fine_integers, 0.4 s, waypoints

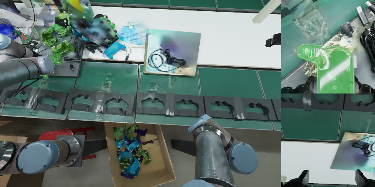R 373 -458 1180, 50 0 -87, 1 100 0, 88. L 506 595 816, 25 5 -97, 62 76 20, 73. Camera 78 4 1507, 33 0 -94, 1 -100 1
37261,-45791,118017,75,26217,-34,8760,50646,59505,81614,10062,27342,1975,7327

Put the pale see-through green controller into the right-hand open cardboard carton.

37262,-45790,118019,75,26217,-34,8760,50571,59507,82216,10058,27333,1982,3371
